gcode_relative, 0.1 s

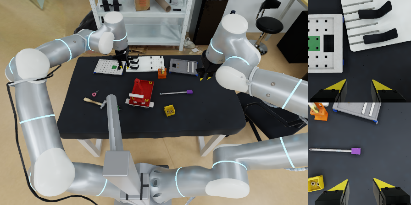R 518 -329 252, 17 3 -99, 19 -98 1, 33. L 734 157 107, 4 -2 -100, -14 -99 2, 34. Camera -115 -42 965, 55 -1 -84, 1 -100 2

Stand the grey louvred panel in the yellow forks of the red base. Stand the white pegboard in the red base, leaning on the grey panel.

T1 G91 G1 X0.0 Y0.0 Z0.0 A0.0 B0.0 C0.0 S32.5
T2 G91 G1 X10.4 Y5.9 Z-3.5 A-0.4 B-2.3 C0.1 S32.8
